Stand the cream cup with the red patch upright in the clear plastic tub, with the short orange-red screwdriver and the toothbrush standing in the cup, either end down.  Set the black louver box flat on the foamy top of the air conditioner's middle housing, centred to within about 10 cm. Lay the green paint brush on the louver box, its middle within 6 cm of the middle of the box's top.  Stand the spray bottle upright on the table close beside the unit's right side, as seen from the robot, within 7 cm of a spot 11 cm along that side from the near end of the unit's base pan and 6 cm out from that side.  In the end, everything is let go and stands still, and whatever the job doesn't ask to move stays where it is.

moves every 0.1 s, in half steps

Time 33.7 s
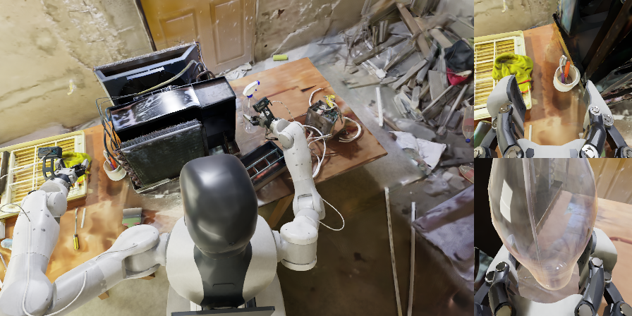C561 R512761460431520569571499571079e572775345 L349733380491548587599499511078e381678254

R470538496
R488550498
R493552496
R495534497498498500527
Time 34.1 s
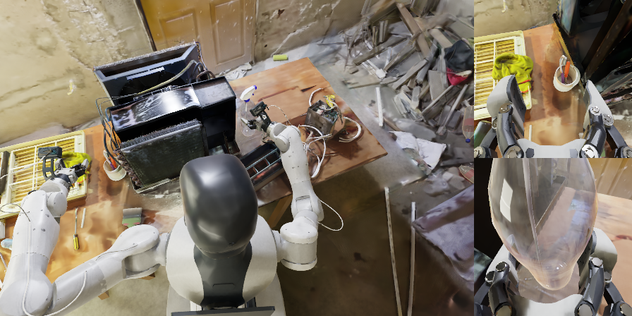C561 R510768460431520569571499571081e571777344 L349733380491548587599499511078e381678254

R495518497498498500527
R494510499498500500521
R497514497496500499505
R497516497
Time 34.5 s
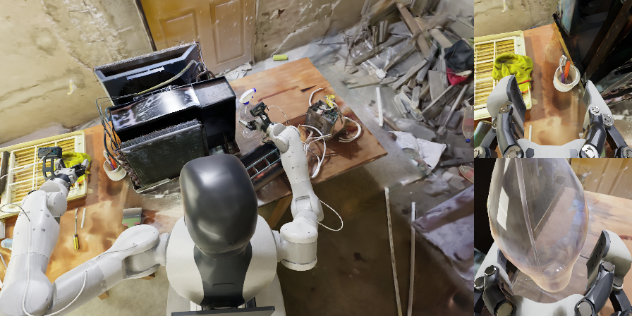C561 R510768460431520569571499571104e571777343 L349733380491548587599499511078e381678254

R498512498
R498510498
R498508500
R498504500
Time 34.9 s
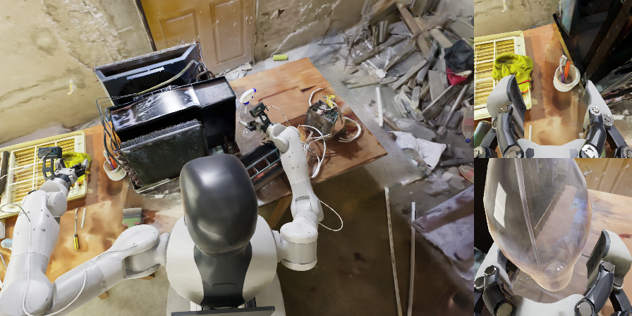C561 R510769460431521569570500571104e571778343 L349733380491548587599499511078e381678254

hold
hold
hold
R518498481
R539496461
